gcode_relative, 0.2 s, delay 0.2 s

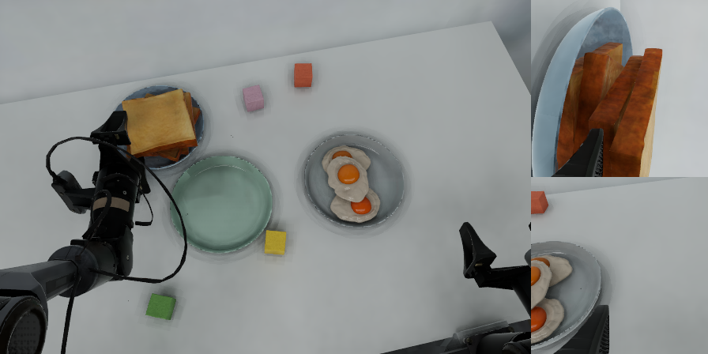R 172 -318 139, 92 -9 -39, -12 -99 -6, 100. L 453 206 96, 95 -15 -28, 28 -5 96, 100. Camera 105 44 697, 36 -8 -93, -21 -98 0

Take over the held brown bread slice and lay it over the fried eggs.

T1 G91 G1 X0.0 Y0.0 Z0.0 A0.0 B0.0 C0.0 S34.1
T2 G91 G1 X0.7 Y-0.1 Z-0.3 A0.0 B0.0 C0.0 S95.7
